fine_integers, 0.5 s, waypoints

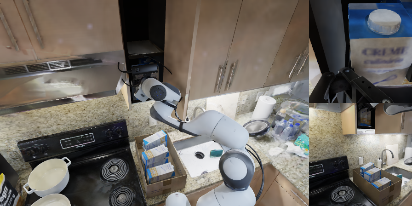R 669 70 728, 95 13 -28, 13 -99 0, 73. Camera -253 157 1198, 81 -15 -57, -18 -98 -1
66908,6950,72755,-24397,-1597,-18379,7295

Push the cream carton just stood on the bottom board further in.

61684,6359,69647,-24816,-1653,-17919,7862
